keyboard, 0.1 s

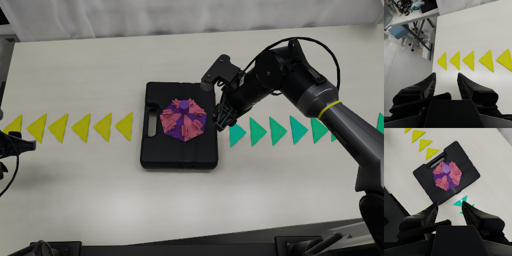R 99 558 325, -26 95 17, 56 1 83, 54. L -429 625 275, -28 77 58, 96 27 11, 48. Camera 762, 4 90 44, 100 -4 0

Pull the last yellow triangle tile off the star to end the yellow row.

R> s1 L> d10 r1 s3 q1 l3
